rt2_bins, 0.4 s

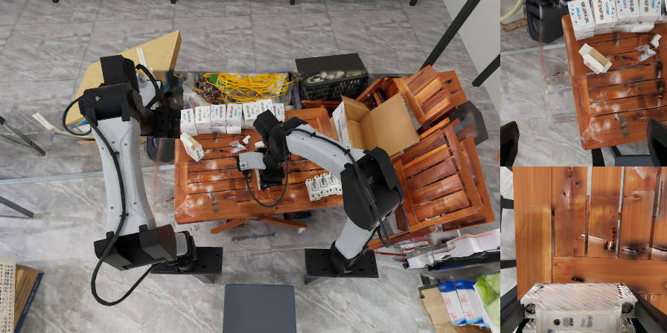R 241 10 87, -9 31 -95, 98 19 -3, 68. L 271 278 304, 44 0 -90, 0 -100 -1, 98. Camera -136 36 883, 46 1 -89, 2 -100 0

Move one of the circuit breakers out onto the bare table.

0 130 165 126 127 128 127 92 128 128 128 128 128 128 0
